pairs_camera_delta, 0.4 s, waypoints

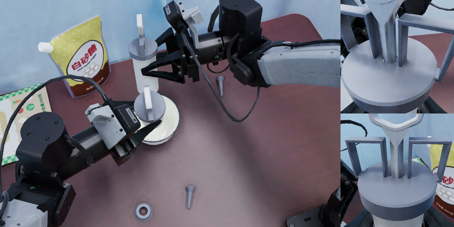R -43 -97 600, -97 23 -2, -19 -76 62, 43. L -41 1 567, 80 -46 39, 55 82 -16, 43. Camera 710, 0 -42 -91

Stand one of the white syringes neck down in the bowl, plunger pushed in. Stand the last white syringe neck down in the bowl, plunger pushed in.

R: position x=+6 y=+31 z=+39 rotation rx=-0.4 ry=+0.3 rz=+0.0 grip=-10 | L: position x=+1 y=+9 z=+48 rotation rx=-0.4 ry=+0.1 rz=-0.1 grip=-11
